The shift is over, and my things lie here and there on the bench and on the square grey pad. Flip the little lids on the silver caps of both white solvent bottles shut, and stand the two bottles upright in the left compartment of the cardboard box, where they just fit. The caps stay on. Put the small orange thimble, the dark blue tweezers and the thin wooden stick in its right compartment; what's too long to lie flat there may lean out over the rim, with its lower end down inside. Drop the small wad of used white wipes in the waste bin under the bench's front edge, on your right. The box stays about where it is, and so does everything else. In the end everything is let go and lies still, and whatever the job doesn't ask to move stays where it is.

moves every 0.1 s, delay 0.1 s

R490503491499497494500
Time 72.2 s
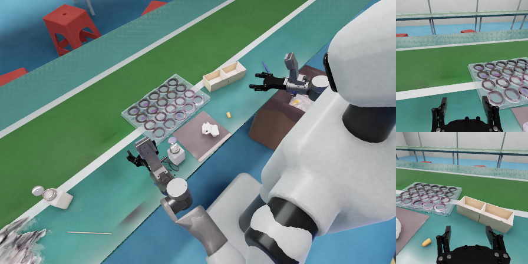C558 R561671427415528544546500589070e657648328 L445672344440528575578499562070e535660230

R480506481497495489500
R465506468496491484500
R456507460495489481500
R451504457496487479500
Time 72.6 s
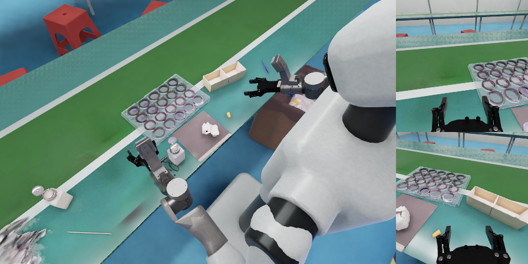C558 R553676418419548535539497592070e658649335 L445672344440528575578499562070e535660230

R451504457495486478500
R452502460495486477500
R454502465497484480500
R468495481499490488500
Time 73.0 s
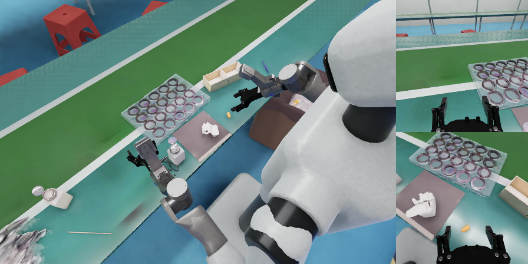C558 R536681400435575516520497598070e650654360 L445672344440528575578499562070e535660230

R471501480498493482500e464435629
R467509469497492473500e425424632
R465517463497491469500e405427617
R468523465499492466500e392435595
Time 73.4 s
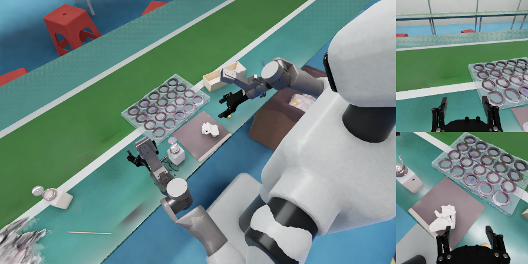C558 R521679389437578504508502600070e639648386 L445672344440528575578499562070e535660230

R477524475503494467500e399440575
R483521484505495470500e409444558
R491514496507496477500e433454540
R496506506508498485500e458468524
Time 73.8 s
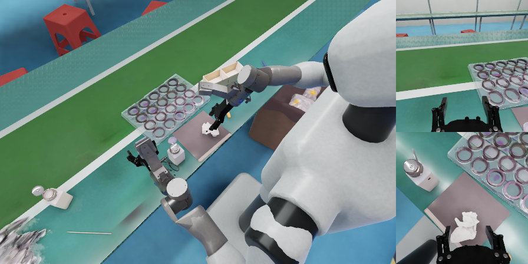C558 R513685378457590496502506600070e618638403 L445672344440528575578499562070e535660230

R495498510505499496500
R498498502
hold
hold
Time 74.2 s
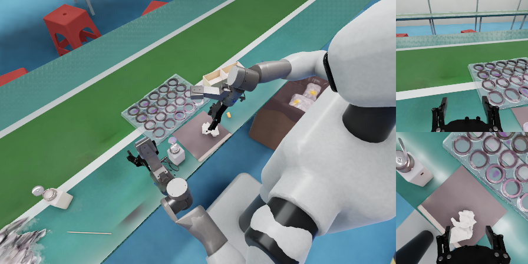C558 R512685380465594500501500600070e608632408 L445672344440528575578499562070e535660230

hold
R494507499501503500500
R488514498501505500500
R492520495499503500500
R498523497e498494503
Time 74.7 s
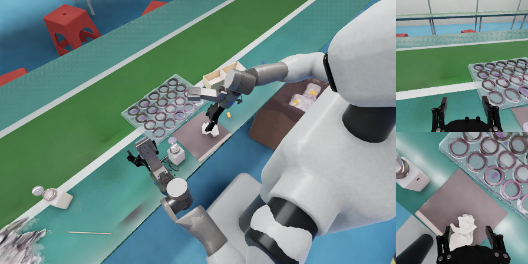C558 R509688380464593503505499600070e606632407 L445672344440528575578499562070e535660230

R502524498e500489507
R502520504
R501511502501500500460
R501505499500500500460
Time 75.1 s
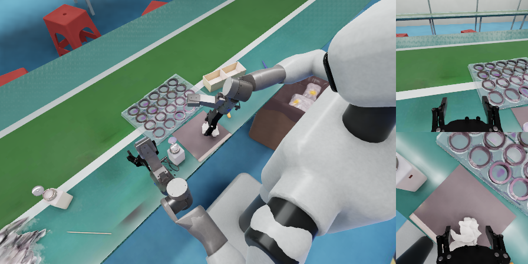C558 R509696379464593502506500600064e606631408 L445672344440528575578499562070e535660230

R501502498500500500461
R501501499500500499480e498496502
R501501499500500499491e498496502
R500501500500500500492
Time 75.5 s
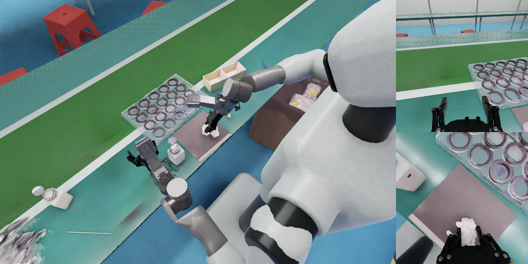C558 R509697379464593502506500600028e606631408 L445672344440528575578499562070e535660230

R500501500500500500492
hold
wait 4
R504486503
R508472506
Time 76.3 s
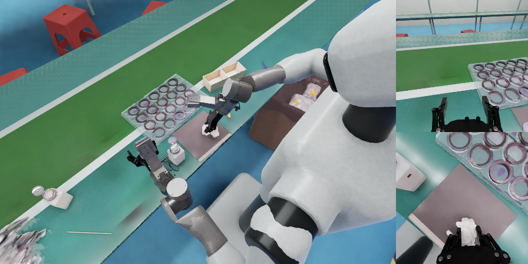C558 R510696379465594502506500600028e606629409 L445672344440528575578499562070e535660230

R516466518501499500490
R525471525501497499490e527466516
R540481536501496498490e543463514
R550488545502496496490
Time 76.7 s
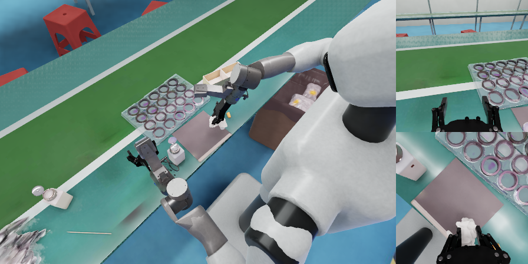C558 R518686385467594500502501600028e614621412 L445672344440528575578499562070e535660230

R557493548502496495490
R556492546502496496490
R557492546502496495490
R557493546502496495490
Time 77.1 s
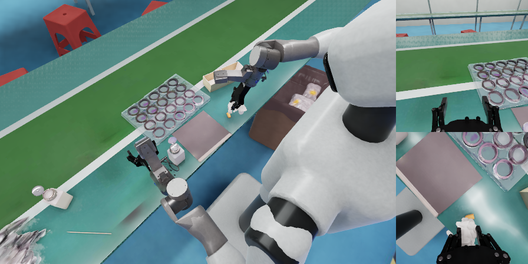C558 R540684402474597499493499600028e635609412 L445672344440528575578499562070e535660230

R556492547502496495490
R557492547501496495490
R555492547501496496490
R556493547502496496490
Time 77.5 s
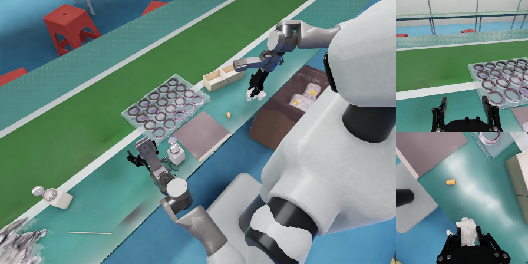C558 R563681420481598498485499599028e651599407 L445672344440528575578499562070e535660230

R556494545502496495490
R557494544501496495490
R556494544501497495490
R557493545502497495490
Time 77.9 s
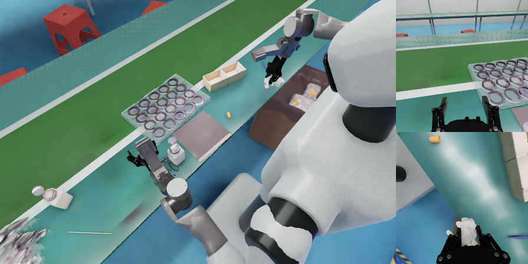C558 R585680437489599498477499597028e661596400 L445672344440528575578499562070e535660230

R557494544502496496490
R559496543501496496490
R561499539501496495490
R562501536501496495490
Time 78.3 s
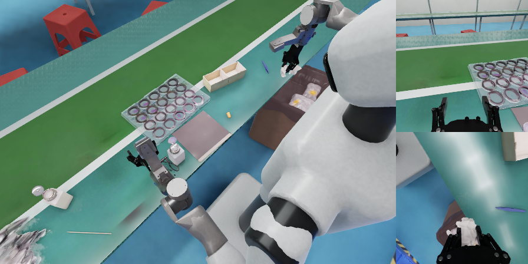C558 R608678454495600499470499595028e665595396 L445672344440528575578499562070e535660230

R565504532502495493490
R567506529504494491490e502491498
R567510522506492489490e504488495
R571516516507490487490
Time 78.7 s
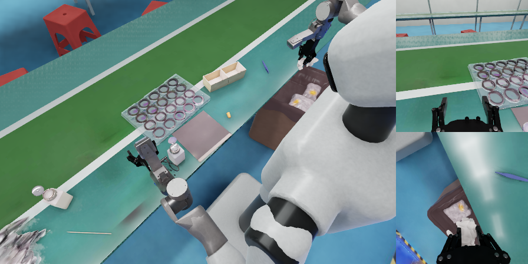C558 R633679468504600505461497592028e666594395 L445672344440528575578499562070e535660230

R572520511506490487490
R570522510505491488490
R563532510506491488490
R558541512506491487490
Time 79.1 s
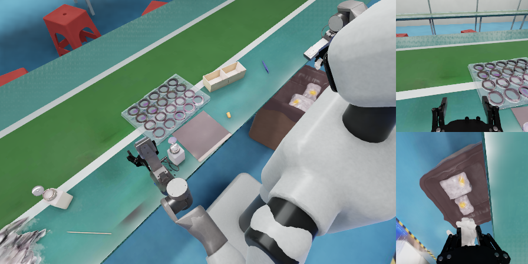C558 R660688475519597517447495585028e667591393 L445672344440528575578499562070e535660230

R544553512505491487490
R533560514505490487490
R522560511504491489490
R518556509503492490490
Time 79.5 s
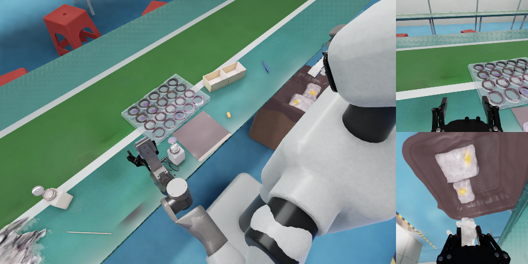C558 R676708482531590531436496577028e661597399 L445672344440528575578499562070e535660230

R512541507502495493490
R508528503501496495490
R505513501501498497540
R502505498499499498540e500507498
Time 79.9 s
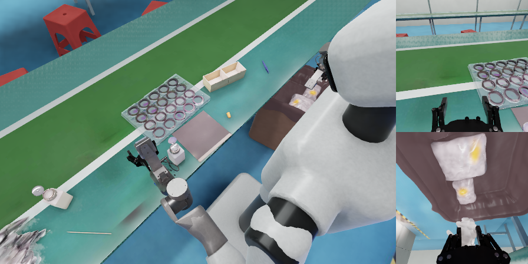C558 R680722485536586536431499572032e653608404 L445672344440528575578499562070e535660230

R500501499499500500533e503504497
R500502499500501501514
R501501498
hold
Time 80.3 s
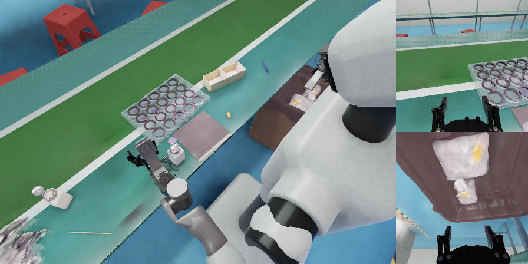C558 R681723485537586536431500572069e653609404 L445672344440528575578499562070e535660230

hold
hold
hold
hold
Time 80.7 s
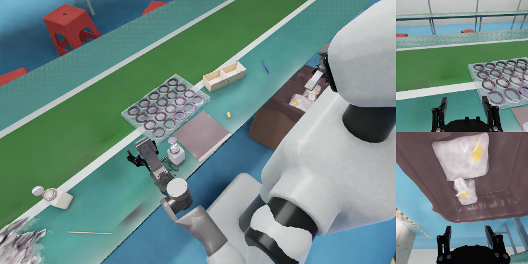C558 R680723485537586536431499572069e654608403 L445672344440528575578499562070e535660230

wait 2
R496486496498495500500
R491471491497491501500
R485450487496487502500
R479439484494484503500
R468436487493481504500
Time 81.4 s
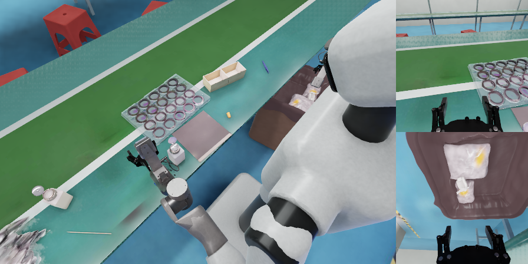C558 R677710480531588535421504561069e662596399 L445672344440528575578499562070e535660230

R460439490493479504500
R445454497493478505460
R437465504493477505460e499493499
R428484511493478504466e490510514
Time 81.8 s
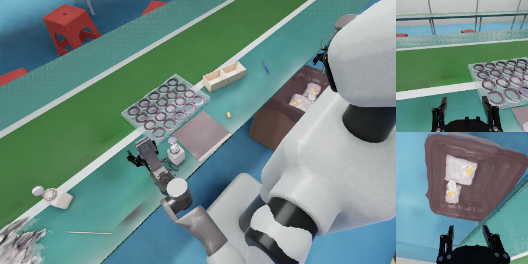C558 R659689476516594531406505534048e668585391 L445672344440528575578499562070e535660230

R429497514493480503485
R426508516493481504494
R428509520494482504500
R426512520494483504500
